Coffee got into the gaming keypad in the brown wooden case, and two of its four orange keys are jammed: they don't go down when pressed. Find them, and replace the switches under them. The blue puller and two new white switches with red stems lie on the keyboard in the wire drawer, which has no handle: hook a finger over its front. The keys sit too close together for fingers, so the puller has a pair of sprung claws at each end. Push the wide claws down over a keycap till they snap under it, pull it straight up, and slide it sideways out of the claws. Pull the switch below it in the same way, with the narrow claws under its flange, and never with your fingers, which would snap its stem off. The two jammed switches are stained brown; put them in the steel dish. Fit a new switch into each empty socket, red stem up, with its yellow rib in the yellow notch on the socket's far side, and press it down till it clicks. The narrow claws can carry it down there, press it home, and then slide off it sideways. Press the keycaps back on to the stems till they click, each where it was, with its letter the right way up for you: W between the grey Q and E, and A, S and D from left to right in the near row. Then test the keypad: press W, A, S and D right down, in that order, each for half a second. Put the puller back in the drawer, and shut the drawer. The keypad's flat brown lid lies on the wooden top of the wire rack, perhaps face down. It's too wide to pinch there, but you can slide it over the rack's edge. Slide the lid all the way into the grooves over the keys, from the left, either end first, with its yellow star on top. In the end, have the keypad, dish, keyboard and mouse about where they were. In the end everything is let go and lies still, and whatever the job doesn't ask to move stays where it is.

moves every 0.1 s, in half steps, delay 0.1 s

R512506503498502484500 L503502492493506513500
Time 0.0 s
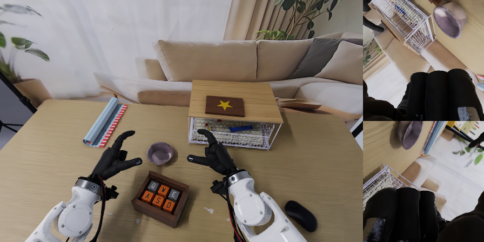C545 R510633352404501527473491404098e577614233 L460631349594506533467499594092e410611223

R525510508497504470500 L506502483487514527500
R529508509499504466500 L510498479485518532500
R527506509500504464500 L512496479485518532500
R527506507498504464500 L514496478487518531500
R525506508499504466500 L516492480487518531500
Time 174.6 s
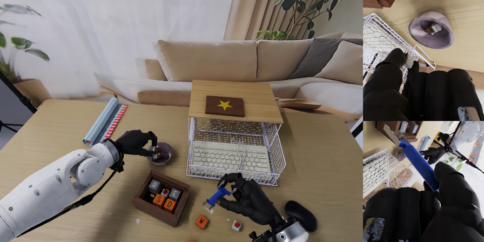C545 R526620311402504518482494402016e579599191 L472644365578563497506496600019e396594261

R547522469496508478490 L508516541513492531490
R543522472494508481490 L508514537513492529490
R526514483495504488490 L506510521508496517490
R523514486497504488490 L504510518508496517490
R523514486496504484490 L498514520510494523490
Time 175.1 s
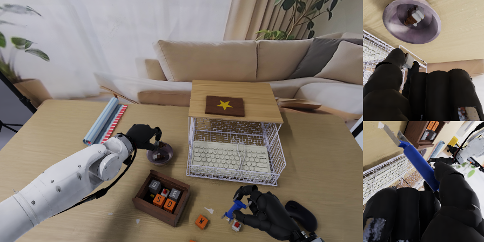C545 R535625305404519523476493403016e581591184 L473647373561579509503486599019e401595267

R523516486497504486490e509478485 L504512518508496519490
R517514488497504490490 L503512514505496514490
R513516491497502492490 L501512512503498512490
R509512493499502492490 L501514508503498510490
R510512495499502492490 L499512508505498508490
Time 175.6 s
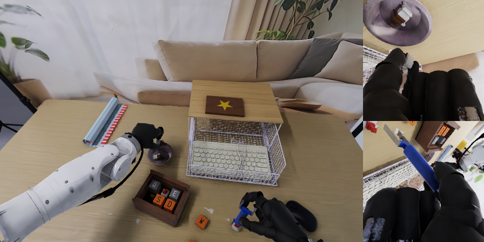C545 R539628302407528525473494404016e582587181 L474650377549586516502481598019e405595270

R512514495497502494490 L499512508503498508490
R512514495497502494490 L499512508503498510490
R510512495 L499506506503498506490
R506506497 L500504502
R504504500
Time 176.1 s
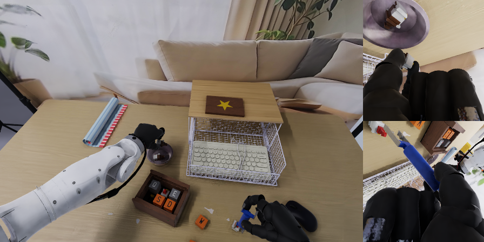C545 R541630301408531525472494404016e582587181 L474652378544588519501478598019e407595271

R502504500
R502504500
R502504500
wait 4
R506510523500502500490 L498508498
R513520547 L496516498
R508530537 L498546496
R502540516 L499572494
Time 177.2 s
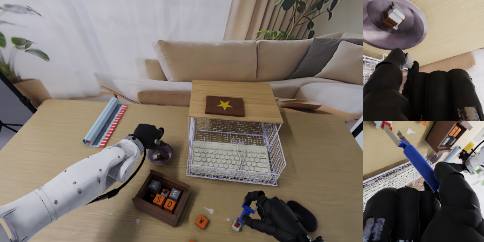C545 R543634306409532527470494405016e582590184 L473654379544588520501477597019e408596271

R498528502 L499556492
R500514500 L497530494
R498508500 L500514498
R498514500 L502512498500500500514
R498514502 L500508496500500500511
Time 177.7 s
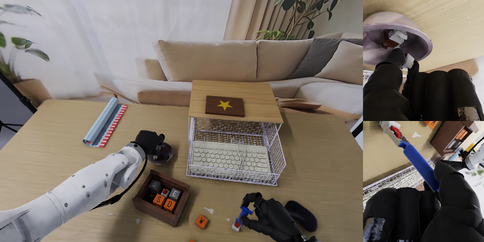C545 R543640307409532526470494405016e582593186 L473663379543588520501478597019e412598272

R500514502 L502478496498500500508
R500514500 L500454496
R500512500 L500448500
R498504500 L500470502
L500492500
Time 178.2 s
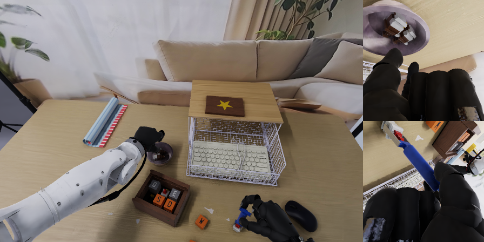C545 R543643307409532526470494405016e582594187 L474656378543588519501478598025e409597271

R498484500
R498472500
R500466502
R500474500
R500478500
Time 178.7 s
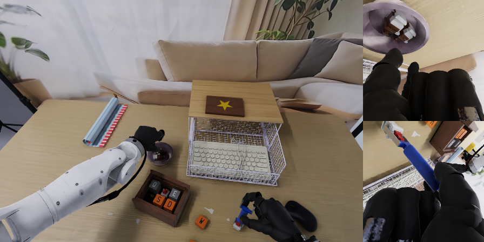C545 R543638307409532527470494405016e582593186 L474656378543588519501478598025e408596271

R500482500
R500482500
R500482500
R500482500
R500488500
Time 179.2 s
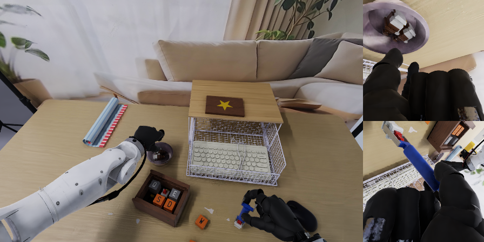C545 R543634307409532527470494405016e583592185 L473656379543588519501478598025e408596271

R498494498
hold
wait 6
R493486509495506507490 L491488473498498496500
R483472516489510513490 L485476447495496492500
R478468516493506513490 L484478445495496492500
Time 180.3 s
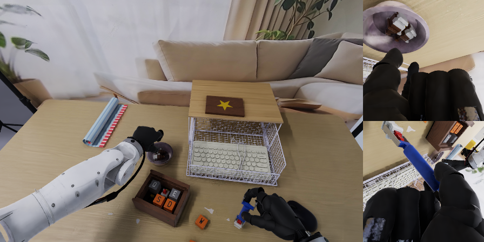C545 R542632308409530528468490406016e582592185 L472654375545588519499480598025e405596269

R472472519495504513490 L488480443493496489534
R468478523491506515490 L485480435491494487534
R462476526491508515490 L483482431491494489515
R457478528495506513490 L485482431491494487500
R449478529497502512490 L485480431491494487500
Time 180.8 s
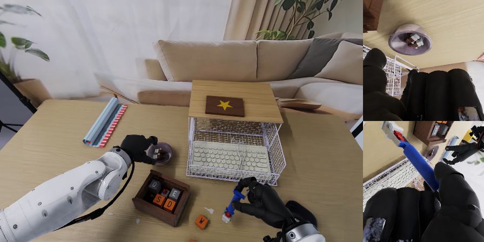C545 R535627313408522532464478409016e579597188 L468648360553584515492487599057e394594258

R449480529497502510490 L485478431491494489500
R441480530499500508490 L489478431489494487500
R433480529499498506490 L489478431488494485500
R433482529 L490480437488494485500
R430484525502496504490 L492484441489494487500
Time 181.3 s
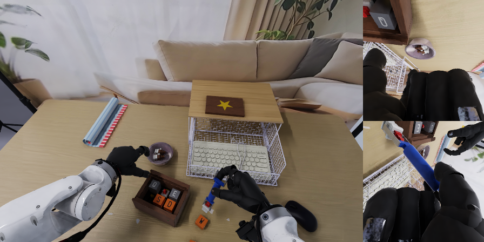C545 R521623320407518532464473411016e574605196 L464642343562578510486498599057e384588247

R426488524502496504490 L492484444489494487500
R428490523502496502490 L493486446489494487500
R426490520504494500490 L495490450489494487500e484484461
R425492518506492497490 L497494452488494485500e486486463
R425494516506492497490 L497498454488494485500
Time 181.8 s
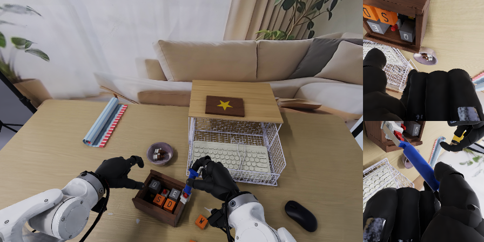C545 R504621325406517528468474409016e567612205 L463639330571570506481511597057e378583238

R425494514506490495490 L497502454487494487500
R423496510507488493490 L499506454484494485500
R424498508509488493490 L498508458486494485500
R426502505509486491490 L498514460486494485500
R434502503509486489490 L498518464484494485500
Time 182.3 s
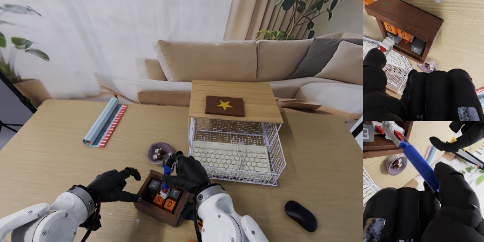C545 R486621327405522521475482405016e562616215 L463639319580560503478526594057e375578232

R444500502509486491490 L499518468487494487500
R456500502507490493490e499506534 L498512476491496491500
R466504501505492493490 L498516480493498493500
R474508501505492493490 L499518486493498495500
R478510498506494495490 L497520488494498497500
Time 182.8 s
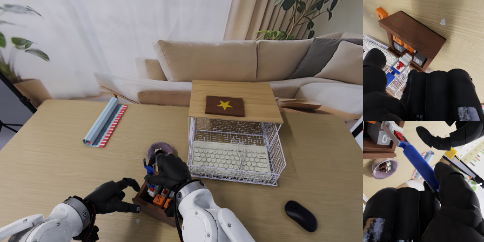C545 R475622327405527513483489402016e561617223 L463642313585552500478536590057e374576229

R482508500506496495490 L499516490496498496500
R484506500504496496490 L499516490496498496500
R482502500504496498490 L501516488496498496500
R482502500504494498490 L501516488496498496500
R484504500504496498490 L501516490496498496500
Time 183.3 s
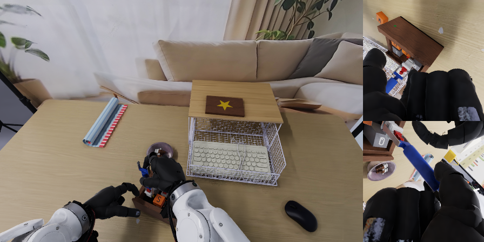C545 R471624327405530511486492401016e561618225 L462646311587549499478540589057e375577228

R490502501 L499510494
R492500501 L500506496
R496496502 L500504498
R496496502
R498496500
R498496500
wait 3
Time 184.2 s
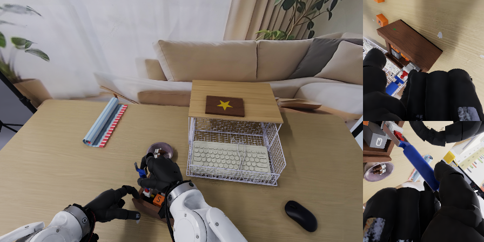C545 R469625327406531510487493401016e560618226 L462647310588548499478542588057e375577228

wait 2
R498510500502498500490 L500508500
R498522500504498502490 L500518500
R502544500 L500516500
R504556498 L498510500
R504554498 L498504502
R504536498
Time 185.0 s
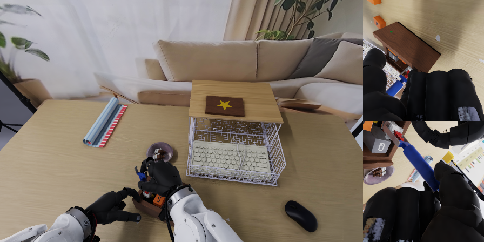C545 R469631327405530510489496401016e560618225 L463650309588548499478542588057e376579227

R504524500
R502520500
R502522500
R502522500
R502516498
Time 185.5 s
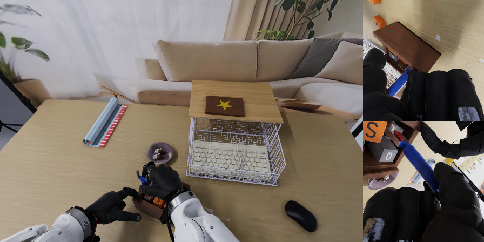C545 R469636327405530510489496401016e560618225 L463650309588548499478542588057e376579227

R502516498
R502516498
R502516498
R502516498
R502518498
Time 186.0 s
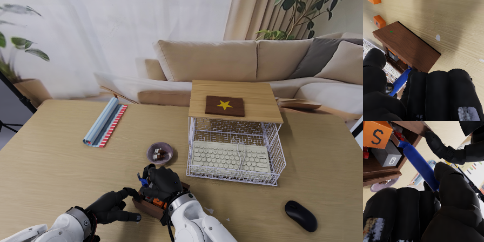C545 R469639327405530510489496401016e560618225 L463650310588548499478542588057e376579227

R502518498
R502514498
R502512498
R504512498
R504512498
R504510498
R504510498
R504510498
R502510498
R502510498
R504510498
R504510498
R504510498
R504510498
R504510498
R504502498
R504496498
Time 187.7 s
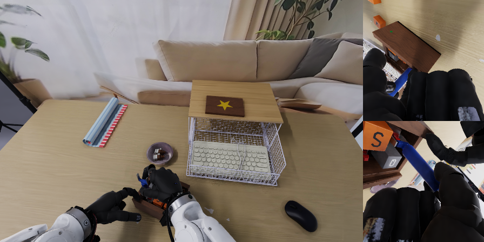C545 R469640327405530510488496401016e560618225 L463650310588548499478542588057e376579227

R504492498
R502490498
R502490500
R500490500
R500490502
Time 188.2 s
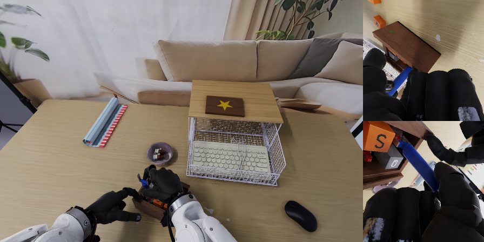C545 R469640326405531509488495401016e560618225 L463650310588548499478542588057e376579227

R500490502
R500490502
R500492502
R500496500
hold
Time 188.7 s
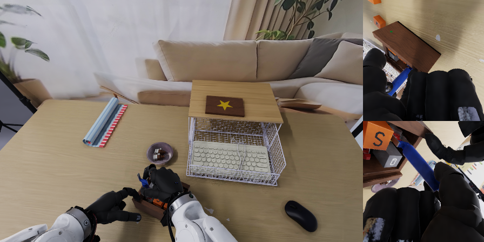C545 R469639326405530510488495401016e560618224 L463650310588548499478542588057e376579227

hold
hold
R498500500504504502490
R498502500506506503490
R496504496
R496502498
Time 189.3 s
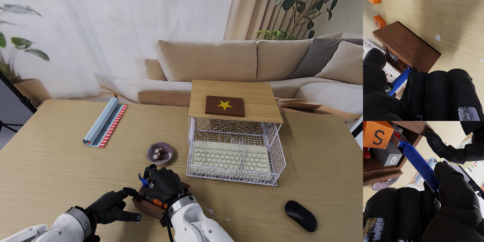C545 R470639327405529513486497401016e560618224 L463650310588548499478542588057e376579227

hold
hold
R498502496
R498502496
R500506496
R500510496
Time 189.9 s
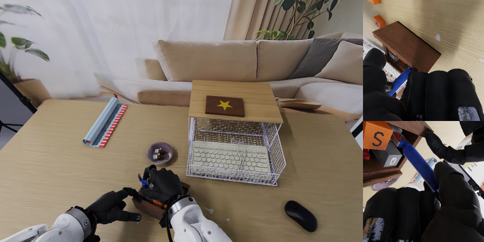C545 R469639326405529513486498401016e559618223 L463650310588548499478542588057e376579227

R500516498
R502518498
R502512498
R500508500
R500508500
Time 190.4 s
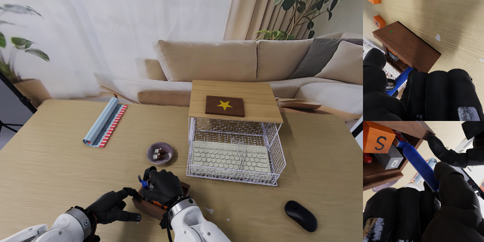C545 R469641326405528513486498401016e559618223 L463650310588548499478542588057e376579227

R502508498
R502508498
R502508498
R502508498
R502508498
R502506498
R502506498
R502506498
R502506498
R502506498
R505504508
R507502513500498498490
R508502517
R509502513
R509500513502500498490
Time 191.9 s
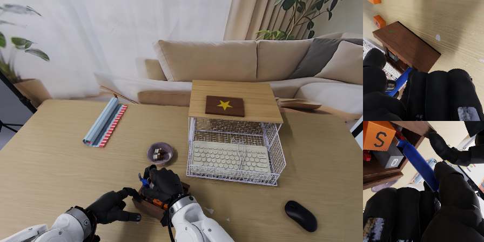C545 R469641328405528512487498401016e559618225 L463650310588548499478542588057e376579227

R510498517
R510498521502498498490
R510496519
R509496513
R505496508
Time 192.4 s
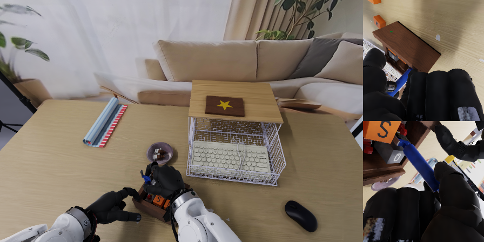C545 R471641330405529510489498401016e560618227 L463650310588548499478542588057e376579227

R502496504
R502496504
R502496504
R502496504
R502496504
R502496504
R500496502
R498496502
R498496500
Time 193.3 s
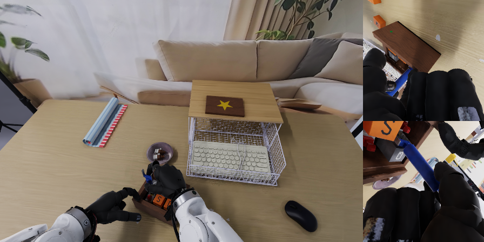C545 R471641331405529511488499401016e560618227 L463650310588548499478542588058e376579227

R498496500
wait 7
R498498500500498498490
R498496500498496496490
R500476500
R502458500
R500444500 L500500500
R502448500 L500496500
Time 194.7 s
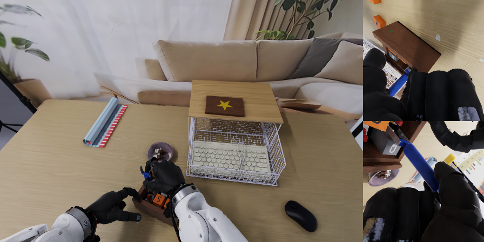C545 R471634331405531509490497401016e561618228 L463650310588548499478542588058e376579227

R502454500 L502496500
R502466502 L502494500
R500458498 L502478500
R499446494 L502464500
R499460494 L506468501
